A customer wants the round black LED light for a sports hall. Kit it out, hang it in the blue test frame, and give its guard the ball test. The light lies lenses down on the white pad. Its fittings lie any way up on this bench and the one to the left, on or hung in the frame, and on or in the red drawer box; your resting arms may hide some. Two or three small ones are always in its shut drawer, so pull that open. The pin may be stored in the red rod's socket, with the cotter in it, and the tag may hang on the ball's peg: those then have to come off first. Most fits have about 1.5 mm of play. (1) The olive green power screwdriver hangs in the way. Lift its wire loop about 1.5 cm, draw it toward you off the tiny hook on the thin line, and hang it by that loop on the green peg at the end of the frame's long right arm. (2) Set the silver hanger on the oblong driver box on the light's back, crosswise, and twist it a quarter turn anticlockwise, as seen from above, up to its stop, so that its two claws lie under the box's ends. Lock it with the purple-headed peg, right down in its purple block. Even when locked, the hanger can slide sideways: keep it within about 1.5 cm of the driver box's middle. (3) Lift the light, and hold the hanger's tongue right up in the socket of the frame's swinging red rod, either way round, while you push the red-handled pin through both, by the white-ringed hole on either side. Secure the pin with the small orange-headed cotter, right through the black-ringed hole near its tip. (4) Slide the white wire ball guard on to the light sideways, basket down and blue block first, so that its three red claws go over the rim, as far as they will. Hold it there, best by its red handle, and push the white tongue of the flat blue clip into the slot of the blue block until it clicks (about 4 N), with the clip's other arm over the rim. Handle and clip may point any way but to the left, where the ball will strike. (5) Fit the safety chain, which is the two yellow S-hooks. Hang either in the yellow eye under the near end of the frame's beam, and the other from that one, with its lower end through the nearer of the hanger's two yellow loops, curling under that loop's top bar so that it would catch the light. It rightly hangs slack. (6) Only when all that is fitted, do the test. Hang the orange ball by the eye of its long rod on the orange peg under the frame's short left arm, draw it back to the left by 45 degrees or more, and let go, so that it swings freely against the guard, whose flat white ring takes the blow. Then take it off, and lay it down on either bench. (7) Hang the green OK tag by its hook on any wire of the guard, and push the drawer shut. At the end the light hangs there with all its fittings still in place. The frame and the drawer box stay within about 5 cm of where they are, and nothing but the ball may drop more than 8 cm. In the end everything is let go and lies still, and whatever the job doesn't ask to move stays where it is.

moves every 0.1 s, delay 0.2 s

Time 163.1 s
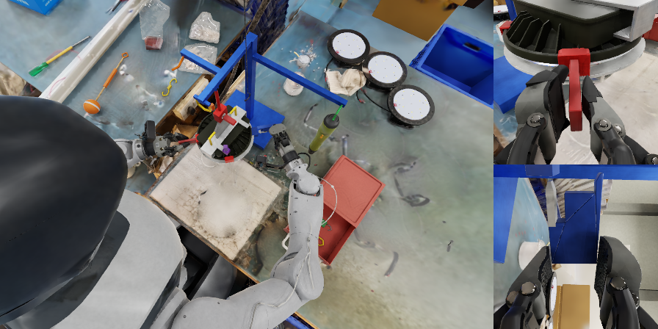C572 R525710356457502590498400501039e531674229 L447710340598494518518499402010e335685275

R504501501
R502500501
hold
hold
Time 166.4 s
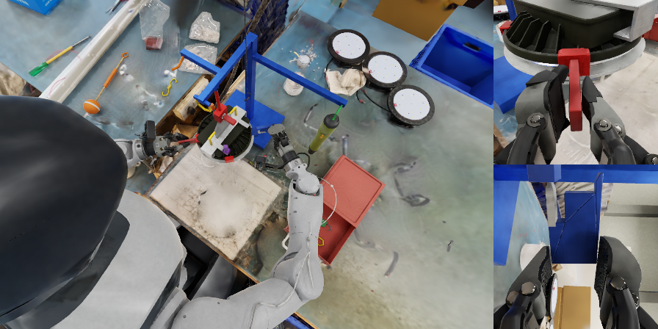C572 R524710356457503590498400502039e531674229 L447710340598494518518499402010e335685275

R498500500
R498500500
R498500500
R498500500
hold
hold
R499500500
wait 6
R499500501
hold
R500500501
hold
hold
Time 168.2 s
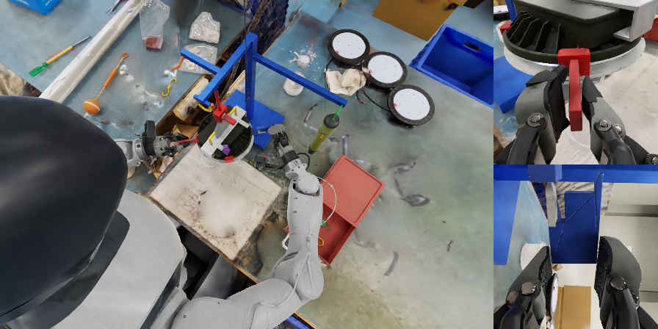C572 R524710356457503590498400502039e531674229 L447710340598494518518499402010e335685275

hold
R500500501
R500500500
hold
R500499499
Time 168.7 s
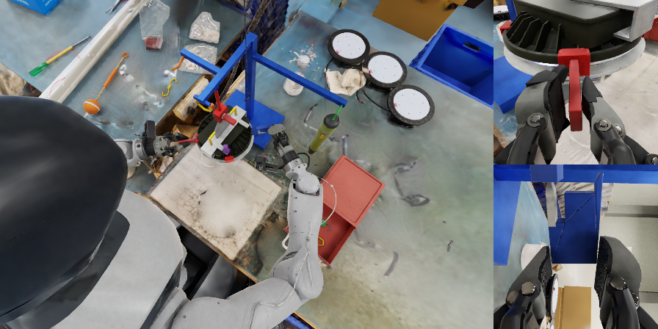C572 R523710356457503590498400502039e531674229 L447710340598494518518499402010e335685275

R500499498
R501499499
R501499499
hold
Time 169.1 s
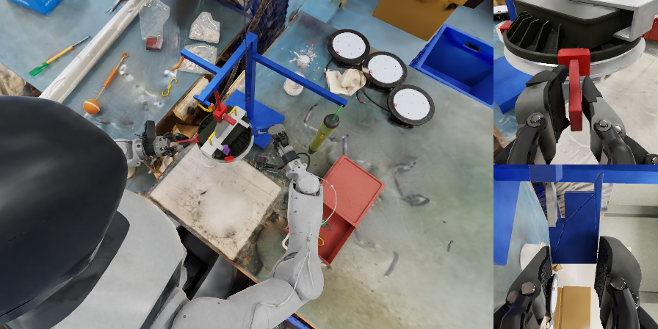C572 R524710356457503590497400502039e531674229 L447710340598494518517499402010e335685275

hold
R501499500
R500498500
hold
R500498501
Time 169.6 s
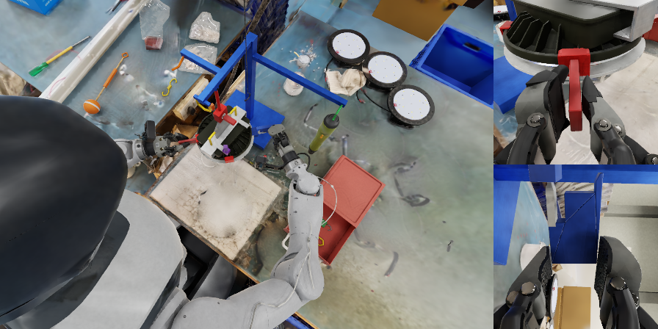C572 R524710356457503590497400502039e531674228 L447710340598494517517499402010e335685275

R500499502
R500499502
R500499502
R500499502
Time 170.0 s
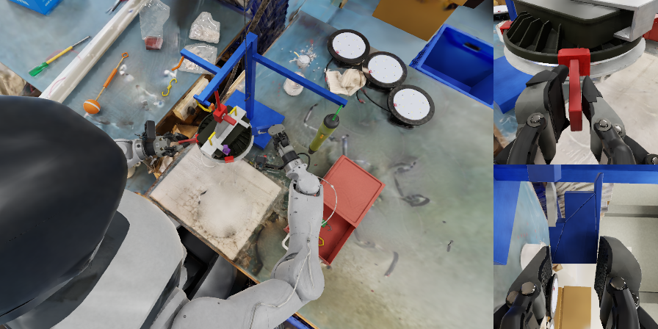C572 R524710356457503590498400502039e531674228 L447710340598494518518499402010e335685275

R500499502
R500499502
R501500502
hold
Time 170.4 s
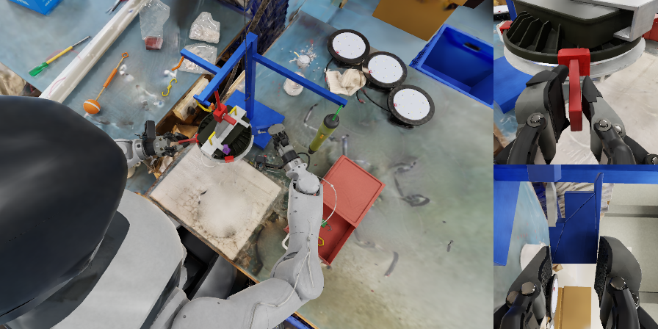C572 R523710356457503590498400502039e531674229 L447710340598494518518499402010e335685275

R501501501
hold
R501501500
R501502499
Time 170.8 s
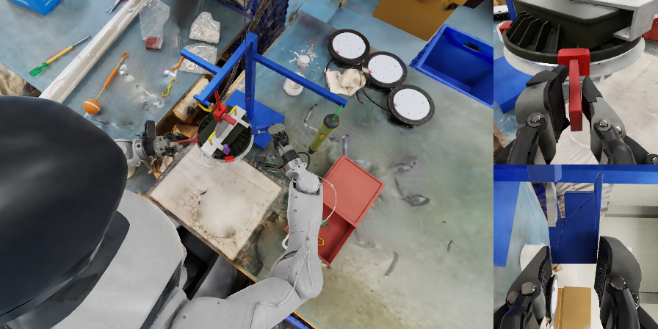C572 R523710357456503590498400502039e531674229 L447710340598494518518499402010e335685275

R502502499
R502502499
R501502498
R501502498
R501503497
R501503497
R501503497
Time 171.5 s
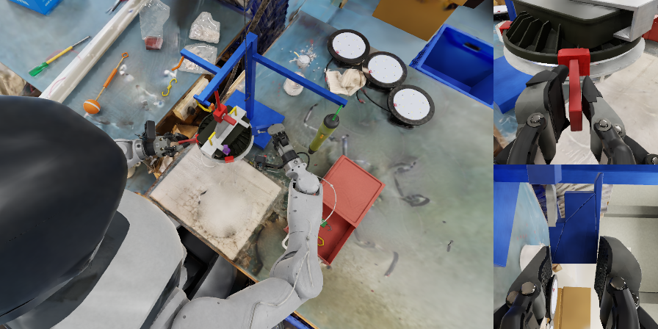C572 R523710357456502590498400502039e531674229 L447710340598494517517499402010e335685275

R501502497
R501502497
R501502498
R501502498
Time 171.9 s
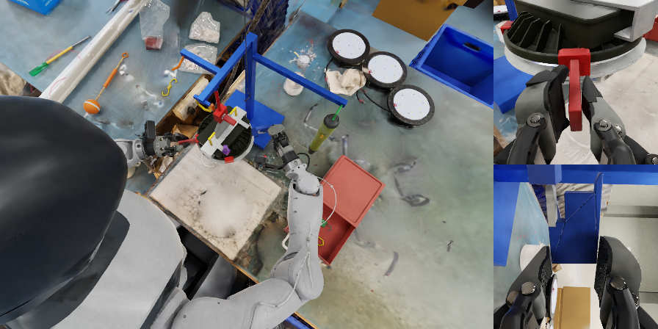C572 R523710356456502590498400501039e531674229 L447710340598494517517499402010e335685275

R500502498
R500502498
R500501499
hold
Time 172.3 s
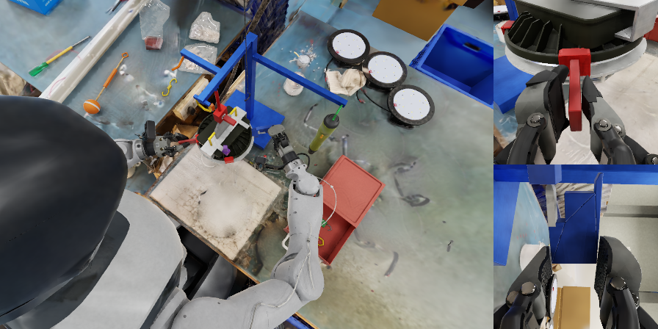C572 R523710356457502590498400501039e531674228 L447710340598494517517499402010e335685275

R500500499
R500499500
hold
R499499501
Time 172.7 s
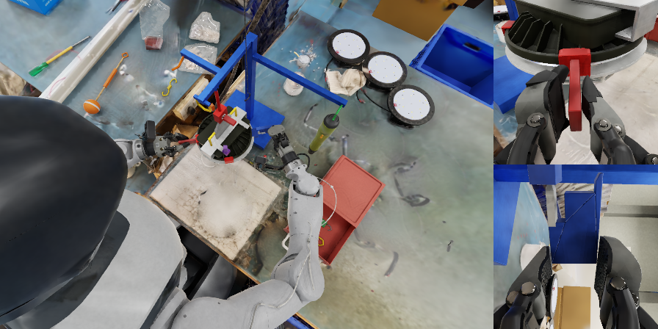C572 R523710355457503590498400502039e531674228 L447710340598494517517499402010e335685275

R499498501
R499498501
R500500500
hold
hold
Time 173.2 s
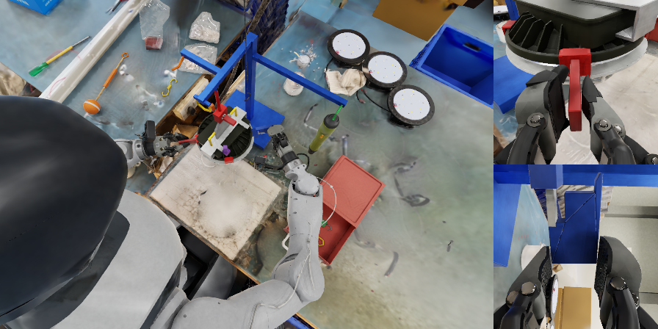C572 R523710355456503590498400502039e531674228 L447710340598494518518499402010e335685275

R500499501
hold
hold
R499499500
R497499500
R497499500
R498499500
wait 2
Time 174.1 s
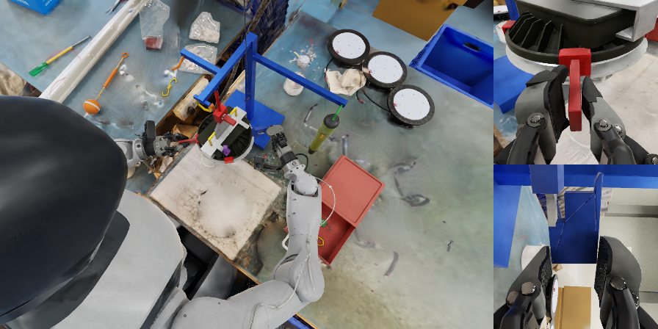C572 R522710355457503590497400502039e531674227 L447710340598494518518499402010e335685275

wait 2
R499500500
R499500500
hold
R498500500
R498501500
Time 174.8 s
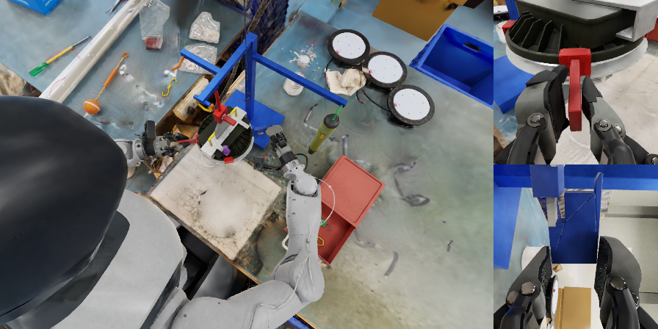C572 R521710355456503590497400502039e531674227 L447710340598494518517499402010e335685275

hold
hold
R499501499
R498501499
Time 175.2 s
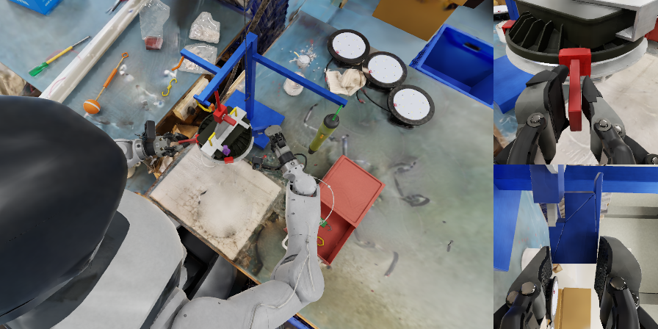C572 R520710355456503590498400502039e531675227 L447710340598494518518499402010e335685275

R497501499
hold
R498501499
hold
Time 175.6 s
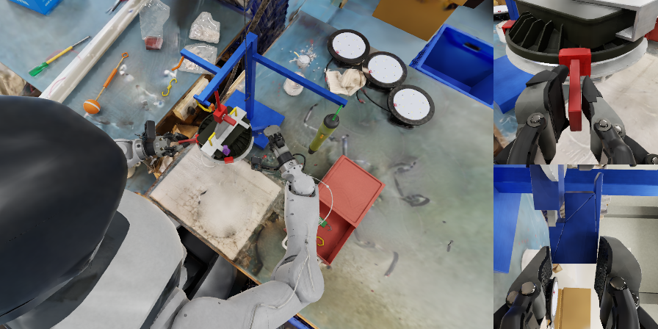C572 R519710355456502590498400502039e531675227 L447710340598494518518499402010e335685275

hold
hold
R499502499
R499502500
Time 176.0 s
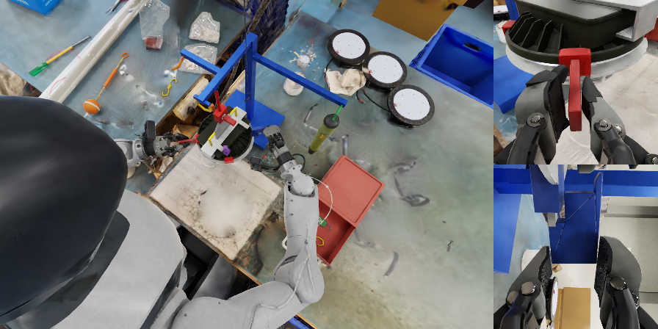C572 R519710355457502590498400502039e531675226 L447710340598494518518499402010e335685275

hold
R499502500
R499501500
R499501499
R499501499
R499501500
R499500500
hold
hold
R499500500
hold
R499500500
R499500500
R499500500
R499500500
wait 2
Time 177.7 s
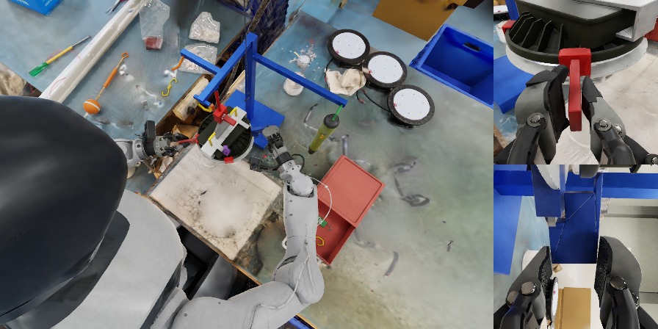C572 R518710355457503590498400502039e531675226 L447710340598494518518499402010e335685275

R500500500
R500500500
R500500500
R500500499
R500500499
R500500500
R500500500
hold
R499500500
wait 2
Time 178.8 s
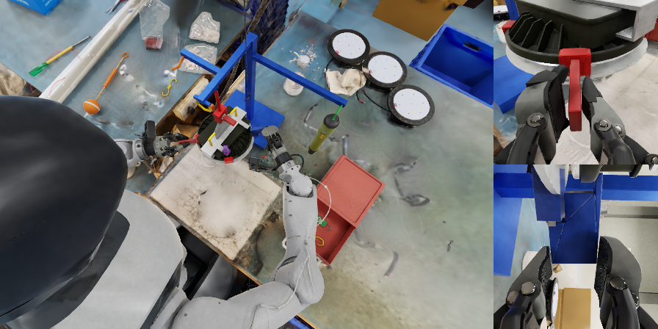C572 R518710355456503590498400502039e531675226 L447710340598494518518499402010e335685275

R499500500
R498500500
hold
hold
R499500499
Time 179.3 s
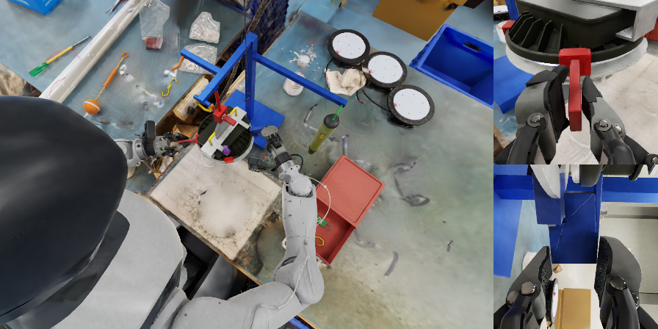C572 R517711355456503590498400502039e531675226 L447710340598494518518499402010e335685275

R498500499
R496500499
R497500499
R497500499
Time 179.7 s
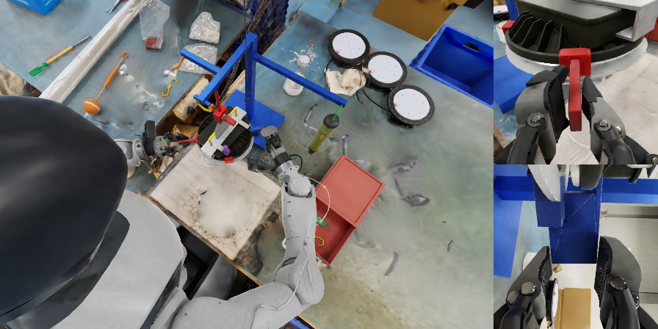C572 R517711355457503590498400502039e531675225 L447710340598494518518499402010e335685275

R497500500
R497500500
R497500500
R496500500
R496500500
R497500499
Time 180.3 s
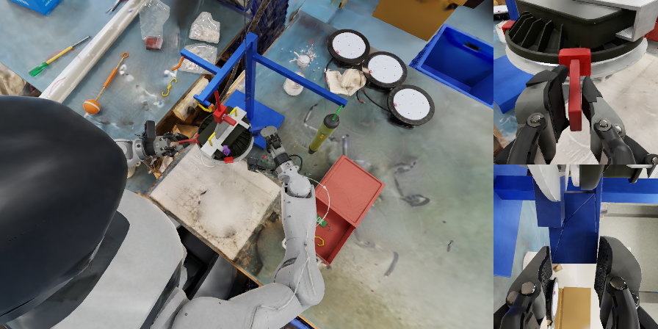C572 R517711355457503590497400502039e531675225 L447710340598494518518499402010e335685275

R497500499
R497500500
R497500500
R497500500
R497500500
R498500500
R498500500
R498500500
R498500500
R498499501
R498499501
R500500500
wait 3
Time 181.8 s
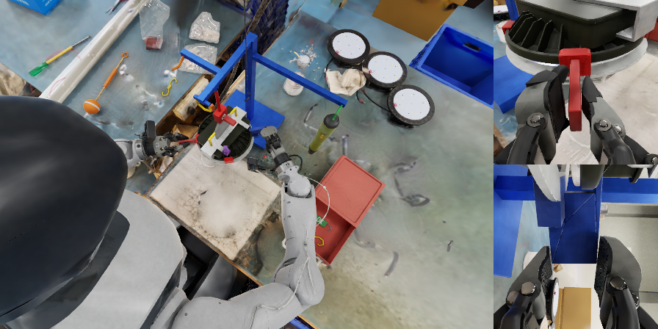C572 R517711355457503590498400502039e531675225 L447710340598494518518499402010e335685275

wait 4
R498500500
R496500500
R494500499
R495500499
R495500499
R495500499
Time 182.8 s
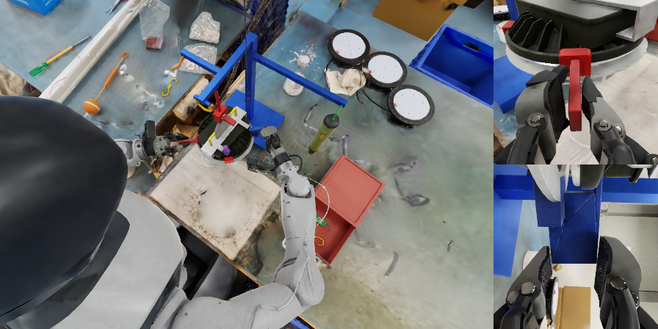C572 R517711355458503591497400502039e531675225 L447710340598494518518499402010e335685275

R495500499
R495500499
R495500499
R495500499
R495500499
R495500499500500500516 L500500499500500500522
R495500499500500500516 L500500499500500500522
R497500500500500501513 L500501499500500500516
R505500501
R504499501
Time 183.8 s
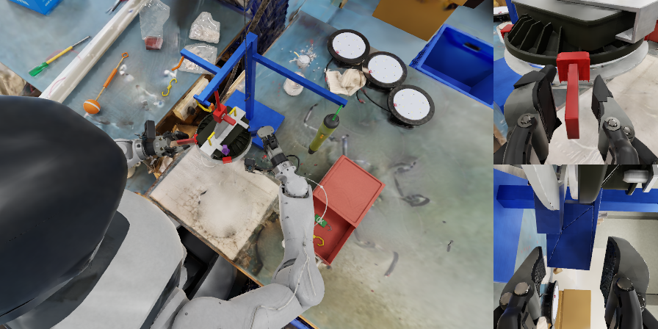C572 R514711354456503590498400502052e531675224 L447710340598494518518499402029e335685275

R502498501
R502499501
hold
hold
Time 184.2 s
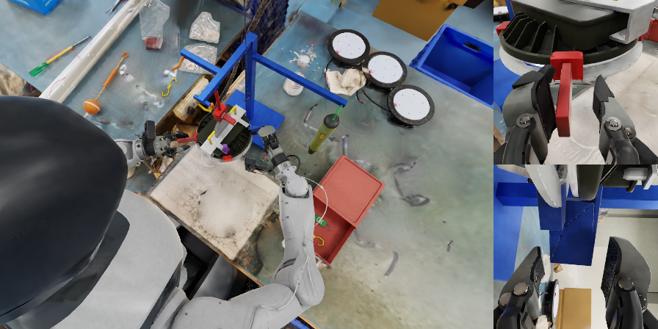C572 R514711354457503590498400502053e531675224 L447710340598494518518499402030e335685275

hold
hold
hold
hold
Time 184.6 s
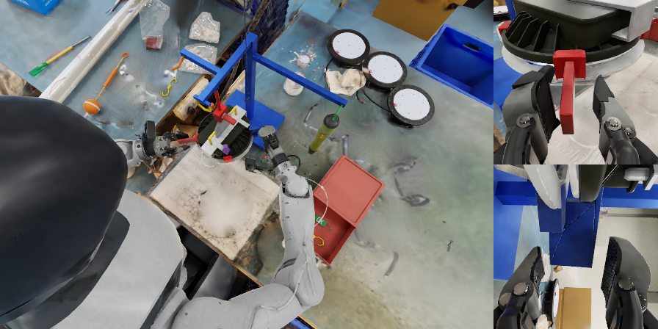C572 R515711354457503590498400502053e531675224 L447710340598494518518499402030e335685275

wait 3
R502500494 L500500503
R505499489 L499500505
R512500476498500500500 L499499505
R517500465497500500500 L500498503
R525504453485502500500 L500498502
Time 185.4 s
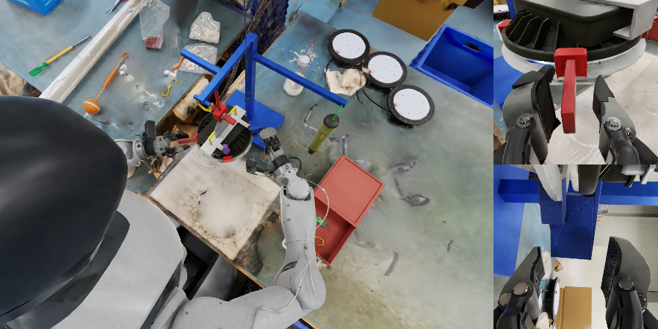C572 R516710351457503590498400502053e533674221 L447711340598494518518498402030e335685275

R528507446474503500500 L500498502
R531504441469503500492 L500498502
R533504440465504501492 L500498502
R533503441464505500490
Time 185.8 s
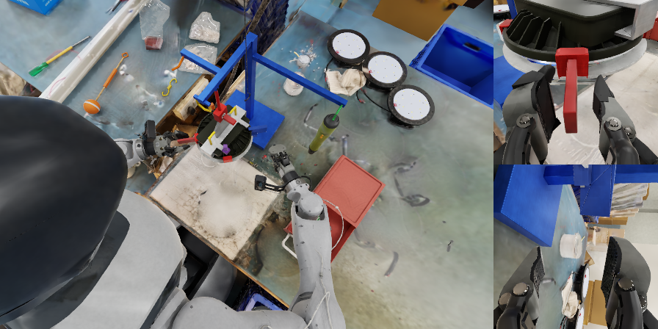C572 R525714332459527587501405530052e540665204 L446711341598494518518498402030e335685276

R533502442464505500494
R533503443466507500492
R533503445468509499495
R531506445469513498494 L500500500500500500470
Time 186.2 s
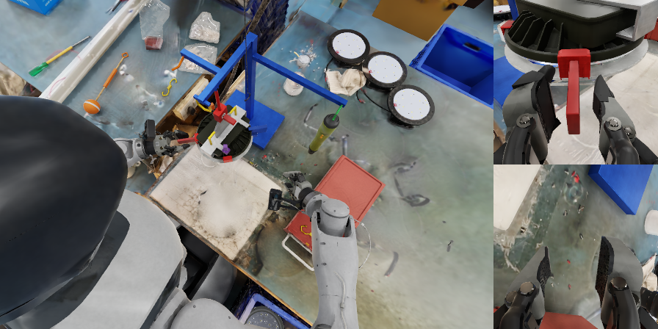C572 R537718306463569562507435576040e544651192 L446710341598494518518499402030e335685276

R531507447470516498500 L500500500500500500470
R530510448473520495500 L500500500500500500483
R539513438470527491500e506435507 L500500500500500500492
R544514431470533488500e501450499 L500500500500500500492
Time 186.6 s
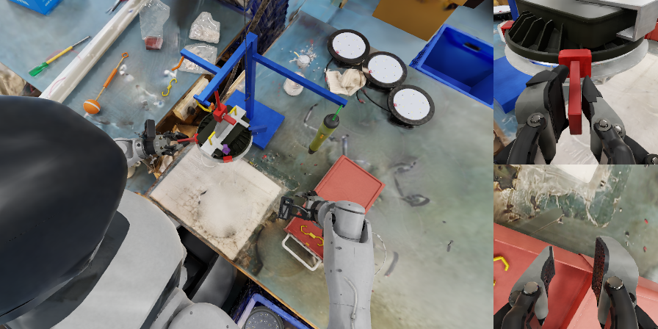C572 R547722286471589536522469593033e545642190 L446710341598494518518499402010e335685276

R545515428471536485500e499465494 L500500500500500500492
R536512438476531487500e498478494
R523510451482524490500e499488497
R511506474490512494500
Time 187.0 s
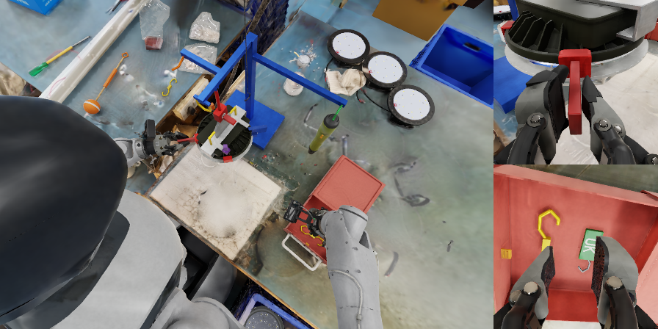C572 R559727267491599514552492585033e546629191 L446710341598494518518499402010e335685276

R505502490496506497500
R502501496498503499500
hold
hold
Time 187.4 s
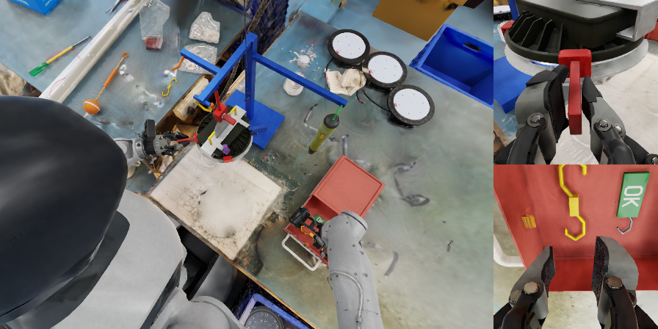C572 R563730256500600501567499575033e546627191 L446710341598494518518499402010e335685276

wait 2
L500500497500498500492
L501500495500496500492
L503500488499491500492
L504500483499487500492
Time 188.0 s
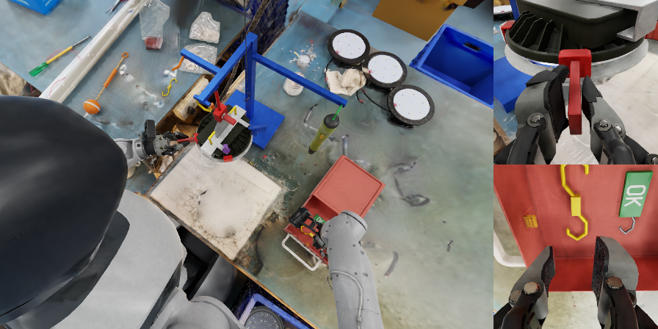C572 R563730256500600500567499574033e546626191 L446710341598494520520499402010e335685274

L505500480499487500492
L505500482499488500492
L504500487499492499492
L503500491498496499492
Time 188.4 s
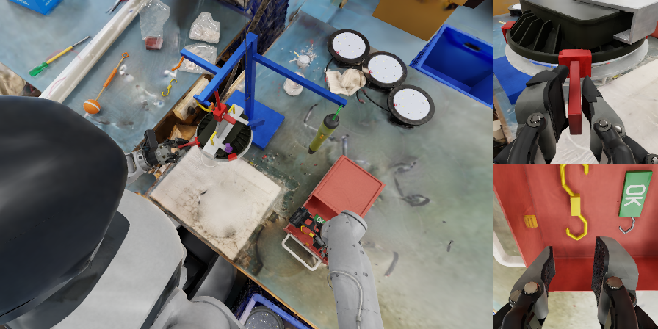C572 R563730256500600500567499574033e546626191 L448710336593495537537500407010e337684262

L502500496
L501500498
hold
hold
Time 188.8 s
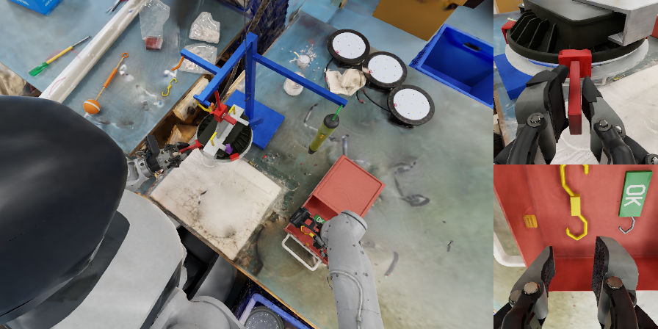C572 R563730256500600500567499574033e546626191 L449710333591495542542499409010e338683257

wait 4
L500500499500500500522
L500500499500500500522
L500500500500500500516
hold
hold
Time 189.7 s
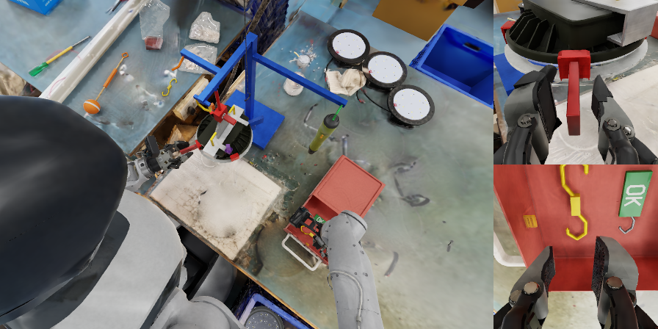C572 R563730256500600500567499574033e546626191 L449710333590495542542498409029e339683256

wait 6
L495501497
L490501495
L478503491
L469503489500500502500
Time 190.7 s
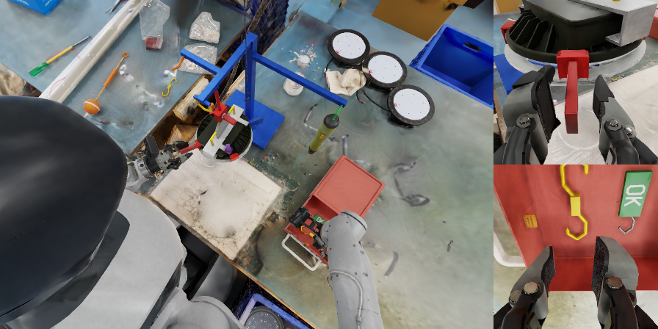C572 R563730256500600500567499574033e546626191 L448710332590494542542498409030e337682256

L460506501496497508500
L455506515493494512500
L451506528492492515500
L450507535491492517500
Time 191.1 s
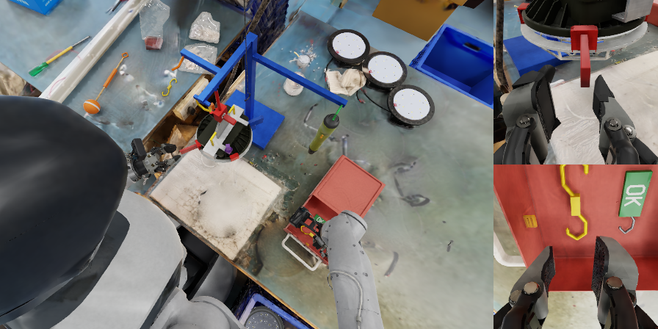C572 R563730256500600500567499574033e546626191 L435712332589502545545497411030e331674252

L458507541491491518500
L466507545491490517500
L476506549491490515500
L482507554491490515500
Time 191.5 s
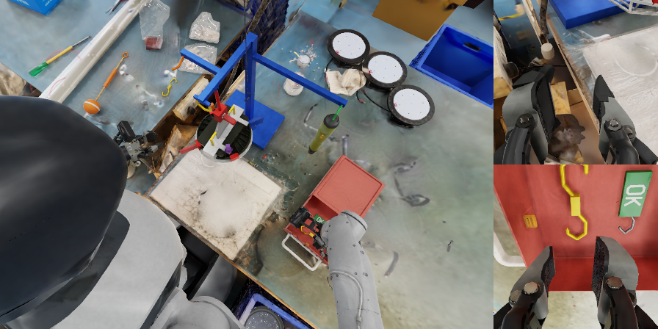C572 R563730256500600500567499574033e546626191 L416716347578531554558497418030e325668253

L489506557491490514500
L493507559491489514500
L498508561492489514500e521529560
L502508562491490513500e527525566
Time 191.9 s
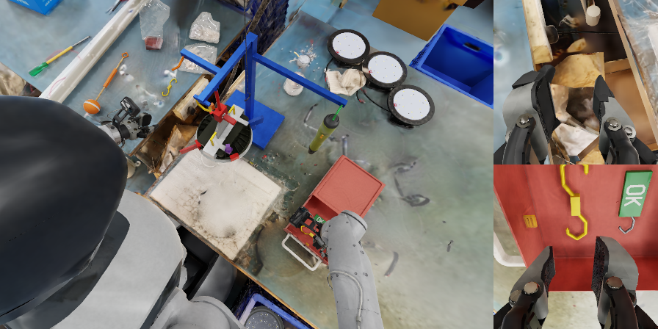C572 R563730256500600500567499574033e546626191 L408722368558557558571500429030e327675268

L503508563491489512500
L504508563492489512500
L504508556492491511500
L503506551493492510500
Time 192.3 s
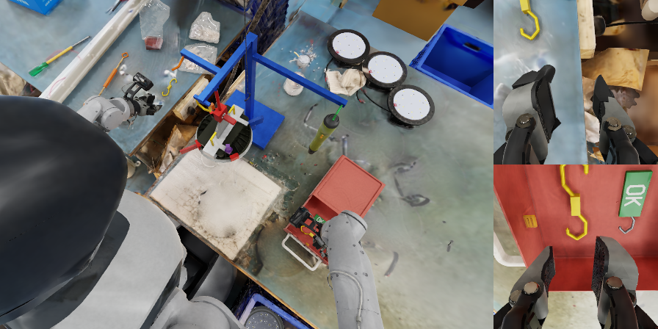C572 R563730256500600500567499574033e546626191 L407728392535575556581505442030e337684293

L501504541495493509500
L502502532496494507500
L502502521497496504500
L502501513498498502500
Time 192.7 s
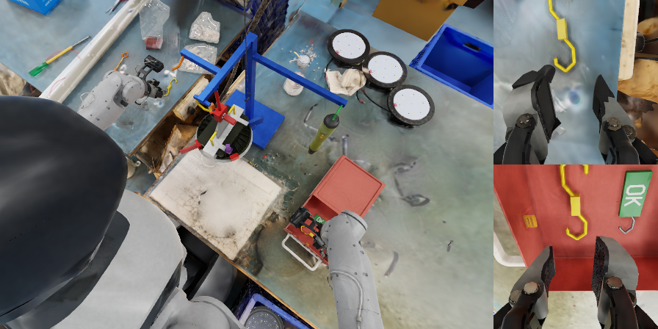C572 R563730256500600500567499574033e546626191 L407731411517584551586512451030e350684313

L500501506
L501500502
hold
hold
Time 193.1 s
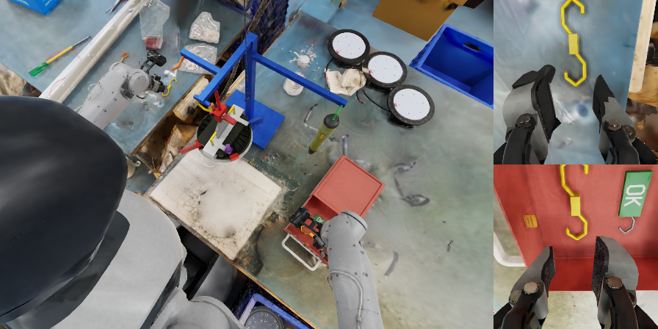C572 R563730256500600500567499574033e546626191 L408731415513586550587514453030e355682319

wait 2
L500505503
L501511506
L503521512
L504528517
L504528515
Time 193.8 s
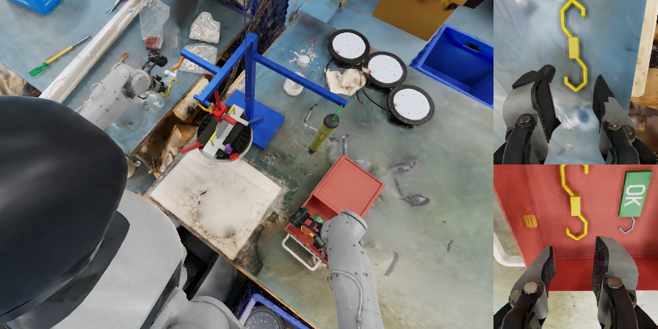C572 R563730256500600500567499574033e546626191 L408735417513586550587514453030e357682320

L503524513
L503516510
L502510507
L501504503500500500485
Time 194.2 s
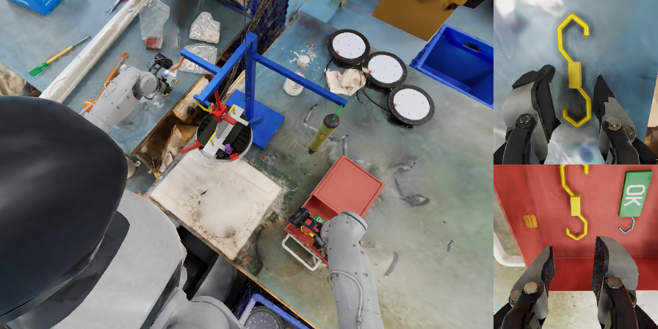C572 R563730256500600500567499574033e546626191 L410745423513586550587514453030e363682323

L500501501500500500485
L500500500500500500491
hold
hold
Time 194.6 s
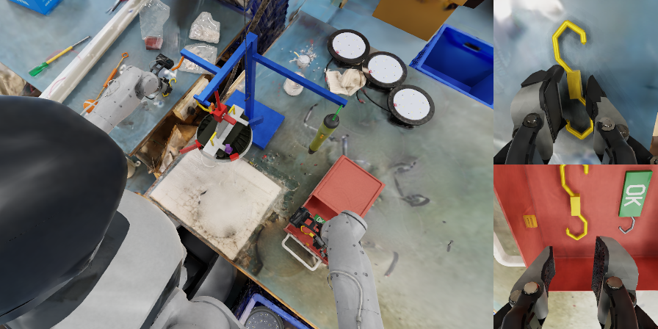C572 R563730256500600500567499574033e546626191 L410747424513586549587514453016e365682324

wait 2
L500501500
L500501501
L500501501500500500485
L501500500500500500485
L500501500500500500490
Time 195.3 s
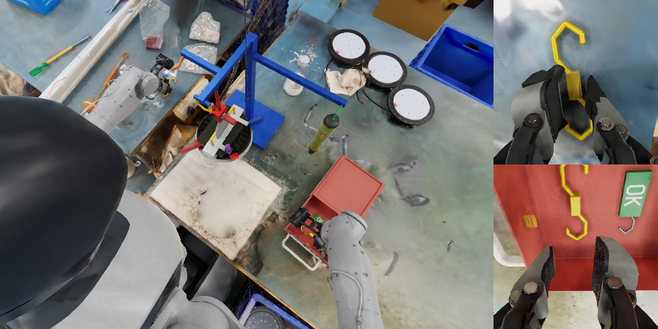C572 R563730256500600500567499574033e546626191 L410747425513586549587514453014e365682324

L500501500500500500490
L500500500500500500490
L500500499
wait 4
L500494500
L500488500
L506474493503502496490
